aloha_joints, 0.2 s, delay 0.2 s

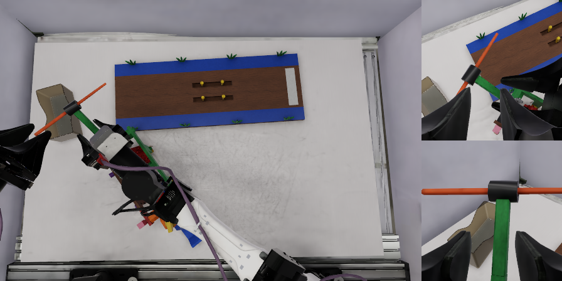R joints 55 134 111 27 7 6, 411 258 257, 66 74 10, 75 -65 -11, 41. L joints 6 79 101 -42 24 14, 383 283 402, 89 -32 -33, -37 -93 -8, 23. Camera 310 -6 841, 13 -1 -99, 0 -100 1
[0.102, 1.384, 1.758, -0.737, 0.424, 0.238, 0.27, 0.965, 2.331, 1.937, 0.479, 0.127, 0.105, 0.47]

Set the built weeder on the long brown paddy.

[0.174, 1.175, 1.554, -0.484, 0.627, -0.038, 0.28, 0.720, 2.174, 1.719, 0.523, -0.518, 0.561, 0.56]
